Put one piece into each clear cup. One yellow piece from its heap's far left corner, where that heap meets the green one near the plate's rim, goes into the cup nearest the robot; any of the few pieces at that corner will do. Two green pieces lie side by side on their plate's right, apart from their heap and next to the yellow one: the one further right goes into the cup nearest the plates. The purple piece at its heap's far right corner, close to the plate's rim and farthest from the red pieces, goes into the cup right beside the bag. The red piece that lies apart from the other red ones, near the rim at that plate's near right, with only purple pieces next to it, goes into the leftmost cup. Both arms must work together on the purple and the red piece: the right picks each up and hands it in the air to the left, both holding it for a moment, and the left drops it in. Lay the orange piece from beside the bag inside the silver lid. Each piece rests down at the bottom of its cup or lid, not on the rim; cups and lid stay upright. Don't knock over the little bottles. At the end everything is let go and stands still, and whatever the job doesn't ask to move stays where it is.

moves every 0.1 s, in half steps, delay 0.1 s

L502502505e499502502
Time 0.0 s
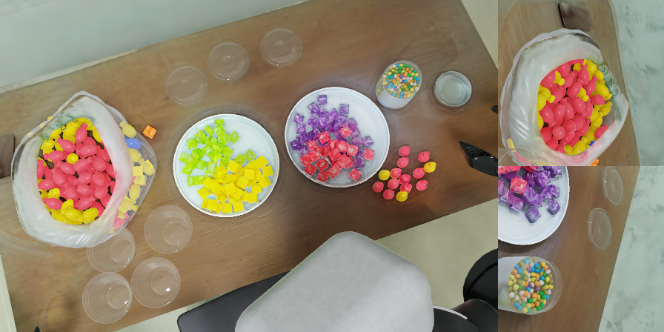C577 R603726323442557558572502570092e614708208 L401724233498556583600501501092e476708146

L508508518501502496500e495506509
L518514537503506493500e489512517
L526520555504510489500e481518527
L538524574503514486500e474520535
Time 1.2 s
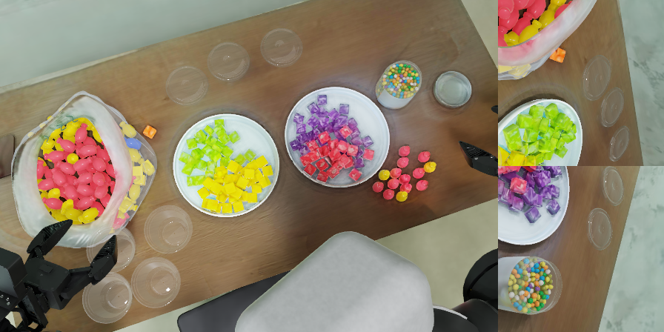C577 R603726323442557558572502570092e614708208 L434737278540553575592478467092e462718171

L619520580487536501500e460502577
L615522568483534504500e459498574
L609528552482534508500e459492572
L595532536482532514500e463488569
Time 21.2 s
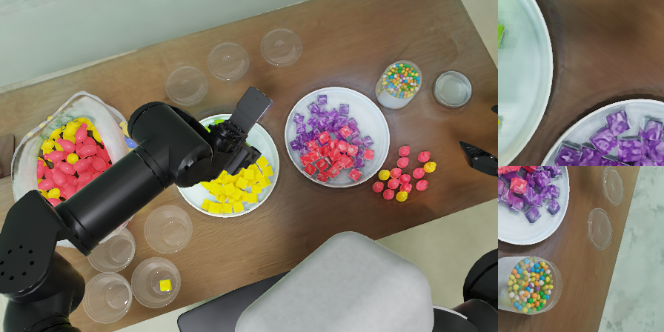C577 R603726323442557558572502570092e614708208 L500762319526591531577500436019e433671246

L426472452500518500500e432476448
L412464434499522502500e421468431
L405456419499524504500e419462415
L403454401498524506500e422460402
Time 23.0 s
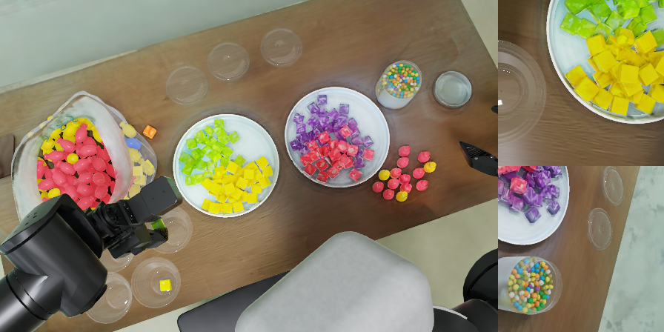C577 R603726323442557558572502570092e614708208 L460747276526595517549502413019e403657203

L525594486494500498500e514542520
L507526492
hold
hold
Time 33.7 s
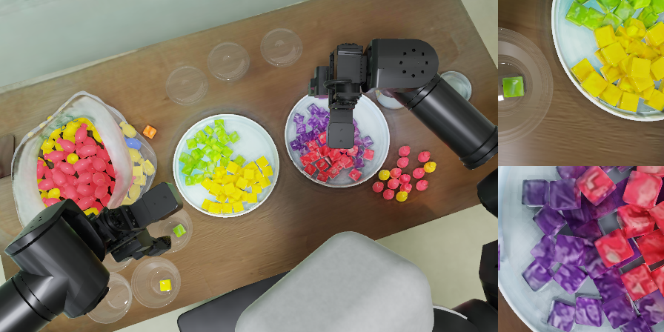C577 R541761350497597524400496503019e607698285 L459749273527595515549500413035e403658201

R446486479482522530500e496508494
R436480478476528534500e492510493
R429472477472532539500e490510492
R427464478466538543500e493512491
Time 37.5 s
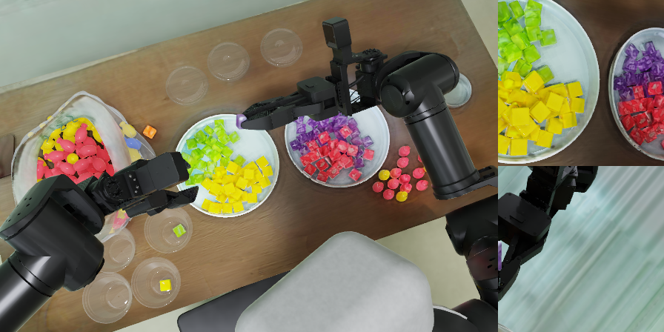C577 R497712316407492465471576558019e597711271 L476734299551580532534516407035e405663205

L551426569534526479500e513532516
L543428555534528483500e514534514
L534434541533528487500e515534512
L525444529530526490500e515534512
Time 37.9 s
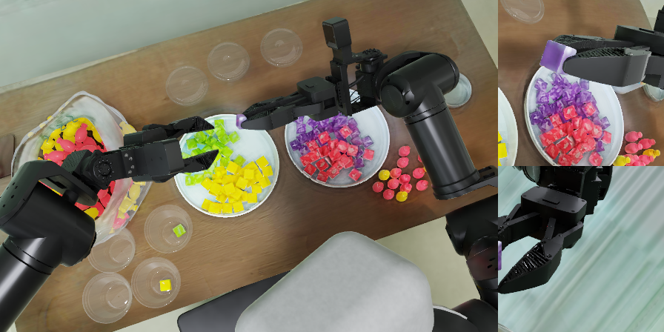C577 R497712316407492465471576558019e597711271 L487718311569562537517536408035e407670208

L517456517528524494500e515532510
L512466509526522495500e514530508
L507478503520518497500e513528505
L502486501515514499500e511522504
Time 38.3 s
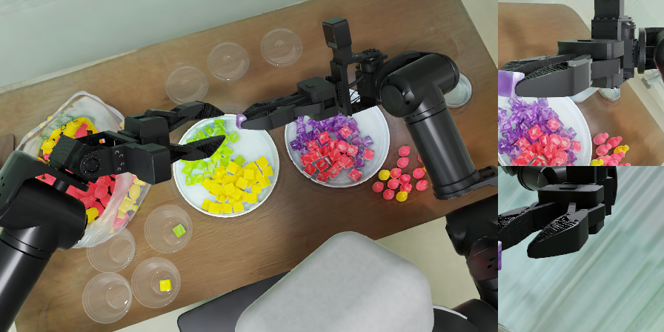C577 R497712316407492465471576558019e597711271 L490709314577552536503554416035e410675210

L501492498511512500500e509516504
L500496500507506498500e506510502
Le504506501
hold
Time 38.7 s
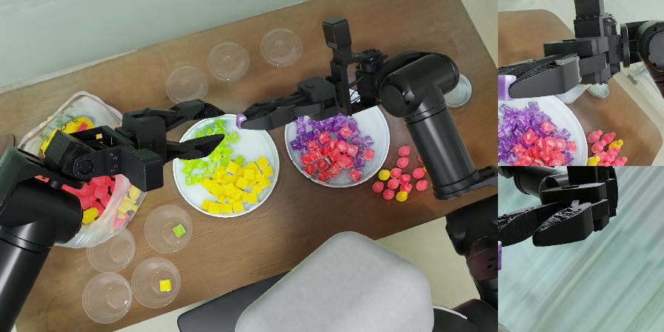C577 R497712316407492465471576558019e597711271 L490707314580550534497560420035e411678210

hold
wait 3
L509506504
L517510506
L520514503
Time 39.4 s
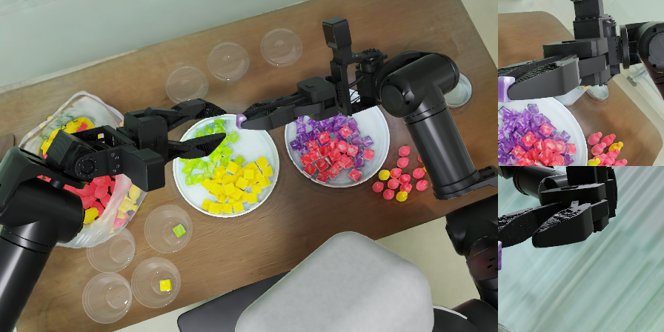C577 R497712316407492465471576558019e597711271 L491708314580549534497560420035e412679211

L518514505
L516512504
L515510506
L513510505
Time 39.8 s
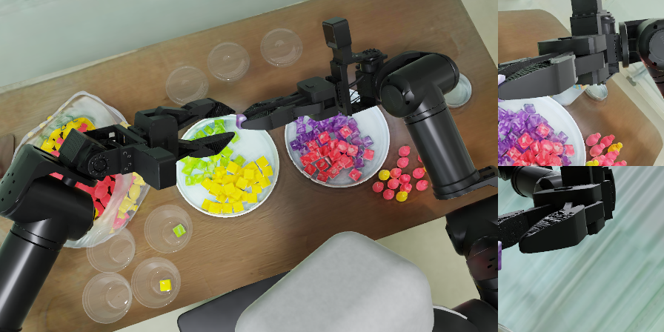C577 R497712316407492465471576558019e597711271 L495710315580549534497560420035e413680212

L511510504
L509508504
L506506502
L506506502
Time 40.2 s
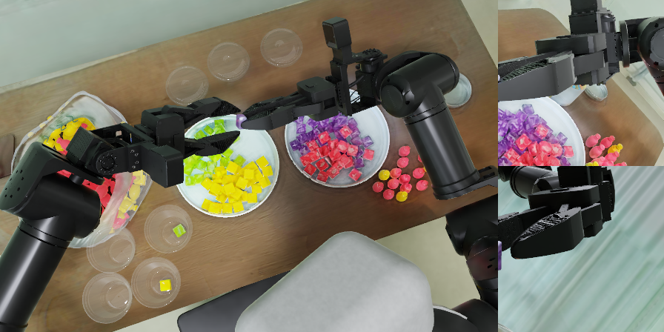C577 R497712316407492465471576558019e597711271 L497711316580549534497560420035e414681214

L506508502
L504506500499500502479
L502504501499500502479
L503500499500500500484
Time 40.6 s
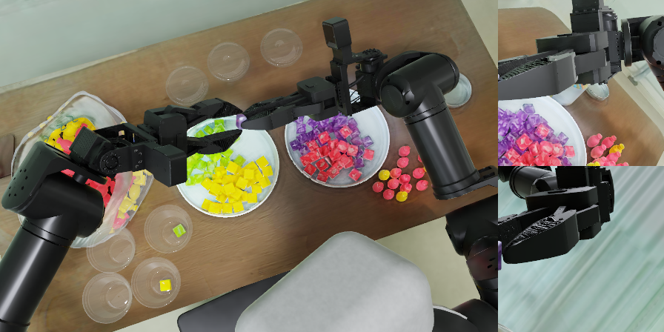C577 R497712316407492465471576558019e597711271 L497712317580550534497560420025e415682214

L503498499500500500494
L500498500500500500495
L500498500500500500495
L500498500500500500495
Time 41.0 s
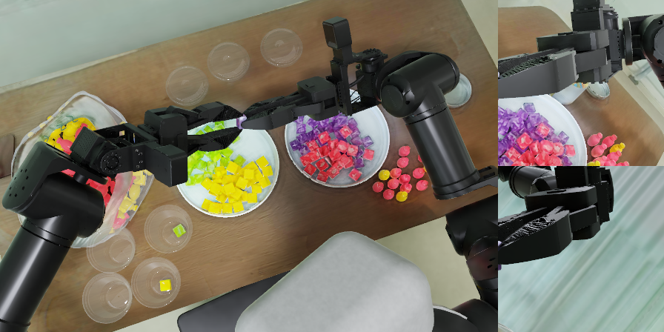C577 R497712316407492465471576558019e597711271 L498712317580550534497560420019e415682214

L500498500500500500505
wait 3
R498502499500500500514
R498502499500500500507
hold
hold
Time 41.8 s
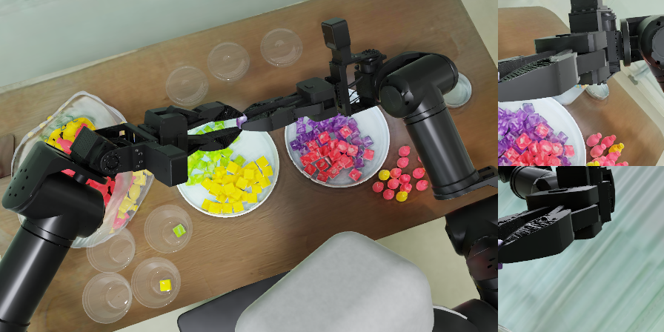C577 R497712316407492464471576558027e597711271 L498712317580550534497560420019e414681214

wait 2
R504500501 L496500499
R506500502 L494500498
R507500503 L492500499
R507500503 L493500497
R506502500 L490500498
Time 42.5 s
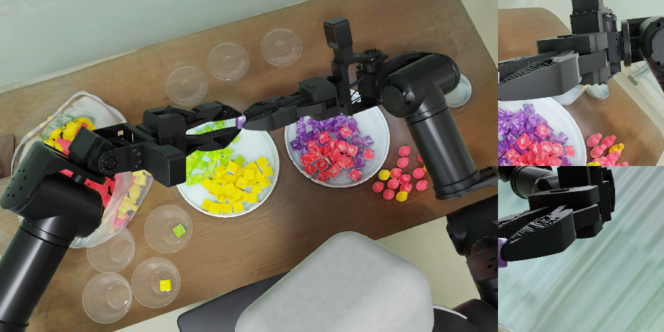C577 R498712316407492465471576558027e597711271 L497712316580549534497560420019e414681214

R506502500 L490500498
R506502500 L490500498
R506500502 L490500498
R506502502 L490500498
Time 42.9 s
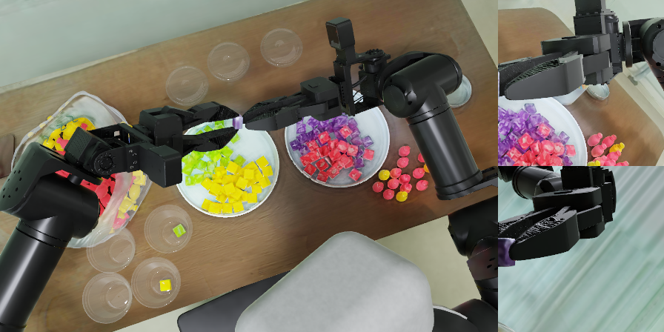C577 R499712316407492465471576558027e598711271 L496711316580549534497560420019e414681213

R508502501 L487500499
R508502501 L487500499
R504500501 L492500499
L496502499
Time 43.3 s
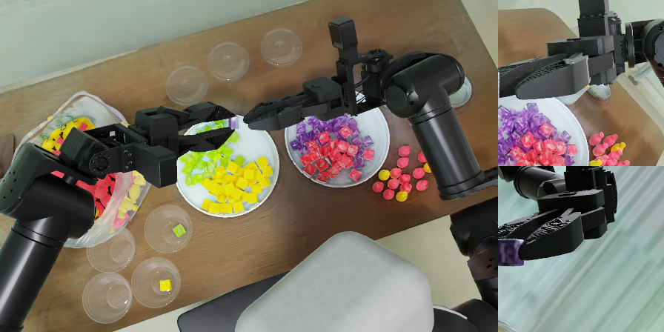C577 R500713317407492465471576558027e598711271 L494711316580550534497560420019e413680212

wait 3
L472528485493498508500e495498485
L400592442475490527500e478492445
L314654382454480549500e465476397
L258670320438476562500e462456370
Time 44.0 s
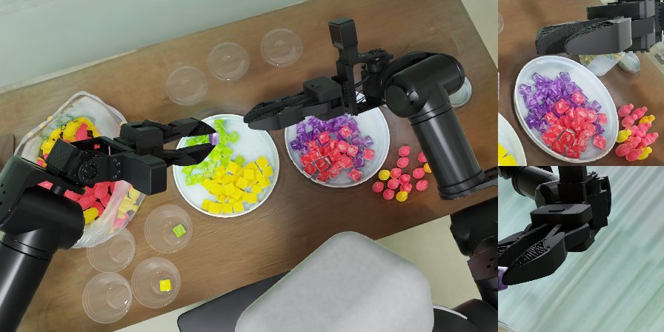C577 R500712317407492465471576558027e598711271 L479724307570565530493548413019e411679206

L351594379460484536500e478468419
L362562368461484534500e486460426
L342558330451484543500e486448418
L366538359460484536500e489450434
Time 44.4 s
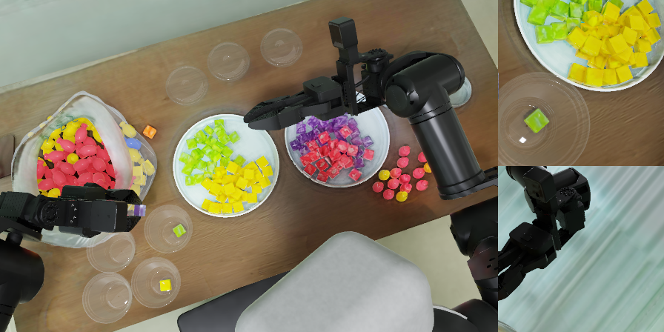C577 R500712317407492465471576558027e598711271 L443746276541591509495512401019e406672187

L454508442484496513500e497478475
L494500487
hold
hold
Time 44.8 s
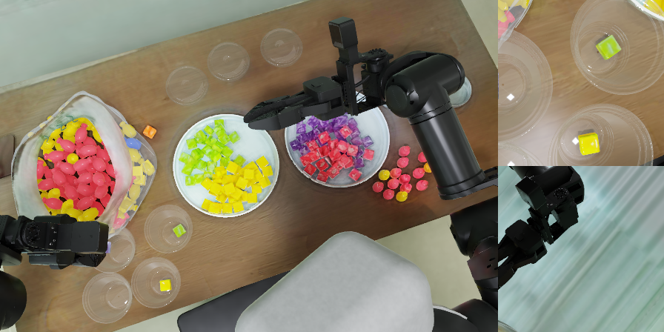C577 R500712317407492465471576558027e598711271 L431748264531595500498500400019e405666180

hold
L504512500
L509524499
L513530499
L513530501
L510528502
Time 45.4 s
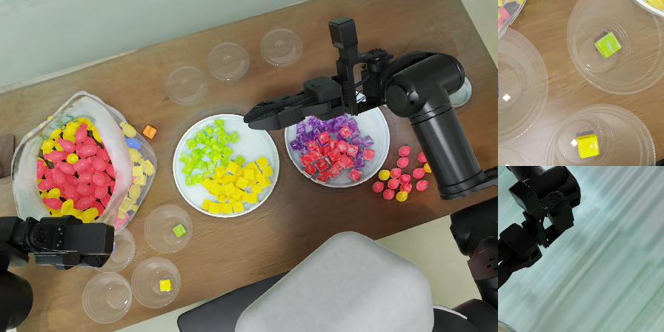C577 R500712317407492465471576558027e598711271 L433752264531595500498500400019e405668181

L511528500
L511528500
L511530498
L511532500
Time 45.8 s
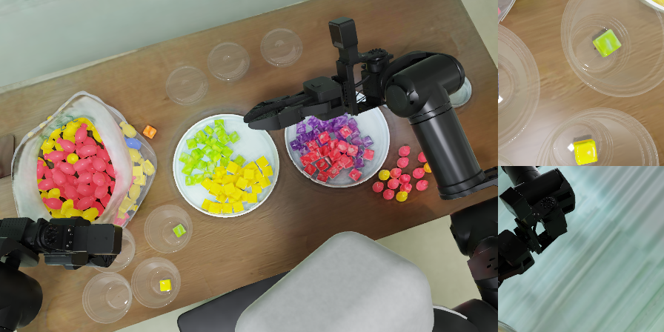C577 R500712317407492465471576558027e598711271 L435757264531595500498500400019e406670182

L511528500
L509518499
L504512500
L502508501500498500514
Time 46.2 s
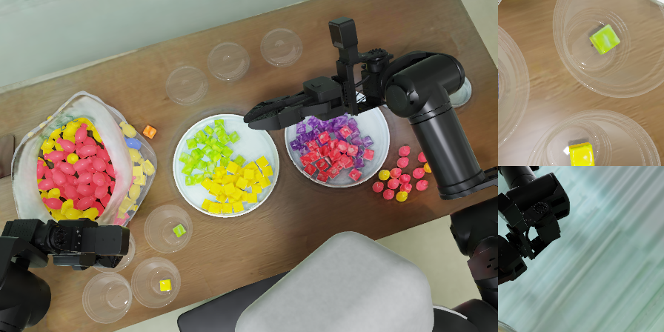C577 R500712317407492465471576558027e598711271 L436762264531595499498500400019e406673183

L502504501500498500506
hold
hold
hold
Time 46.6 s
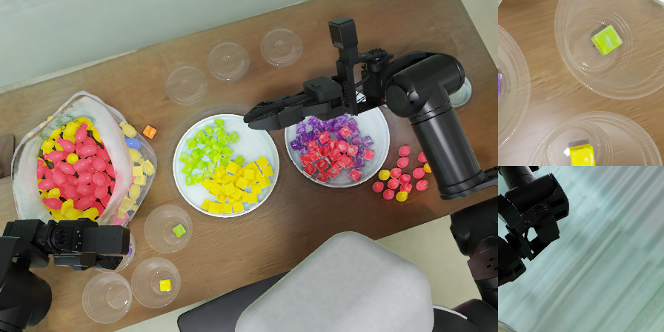C577 R500712317407492465471576558027e598711271 L436762264531595500499500400025e406673183

hold
L497490501
L494478500
L487470501
